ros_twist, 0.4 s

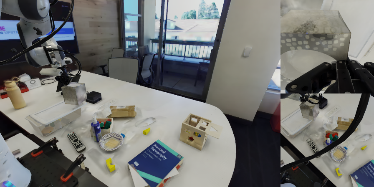R 522 391 284, 17 4 -98, -31 95 -1, 4. Camera -12 -520 669, 78 44 -43, 49 -87 0

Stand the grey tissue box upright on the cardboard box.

twist: {linear: {x: 0.082, y: -0.085, z: -0.011}, angular: {x: 0.00, y: 0.03, z: 0.08}}
gripper: {position: 0.000}
